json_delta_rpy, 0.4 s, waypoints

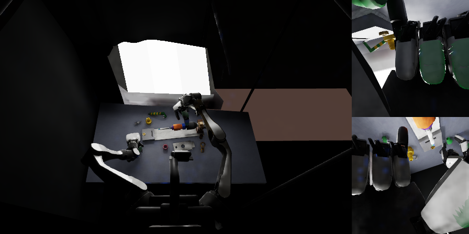R 518 -35 165, -67 16 -72, -70 -46 55, 92, tips 25 134 70, 27 14 79, 19 75 5, 35 73 -7, 50 72 -24. L 391 277 14, 23 -50 -84, 91 42 1, 42, tips 38 -112 67, 38 -45 70, 19 -76 8, 34 -74 -5, 46 -74 -24. Camera -182 24 1294, 54 -1 -84, 0 -100 1

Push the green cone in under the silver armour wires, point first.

{"right": {"position": {"x": 0.2, "y": -0.2, "z": 0.0}, "grip": 1.00, "thumb": {"thumb_x": 0.0, "thumb_y": -0.7, "thumb_z": 0.2}, "index": {"index_x": 0.0, "index_y": 0.1, "index_z": 0.0}, "ring": {"ring_x": 0.0, "ring_y": 0.0, "ring_z": 0.1}}, "left": {"position": {"x": 0.3, "y": -1.4, "z": -0.7}, "rotation": {"roll": -0.3, "pitch": 0.0, "yaw": -0.5}, "grip": 0.00, "thumb": {"thumb_x": 0.8, "thumb_y": 10.3, "thumb_z": -1.3}, "index": {"index_x": -0.7, "index_y": -8.9, "index_z": -2.0}, "little": {"little_x": -0.1, "little_y": 0.0, "little_z": -0.1}}}
